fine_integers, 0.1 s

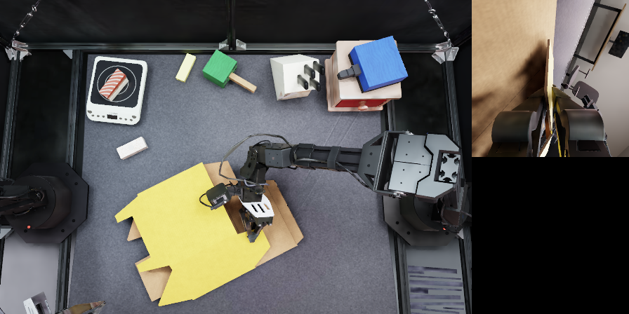R -86 -41 48, -88 9 -46, -47 -27 84, 3. L -200 261 193, 32 -61 -72, 89 45 1, 0. Camera -3 -1 857, 14 0 -99, 0 -100 0
-8619,-4132,4848,17894,-14309,-11611,278,-19968,26137,19331,12870,20729,-4983,0

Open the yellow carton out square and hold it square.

-9087,-3464,5593,18231,-13772,-11576,0,-20039,25929,19920,12707,20717,-5218,15
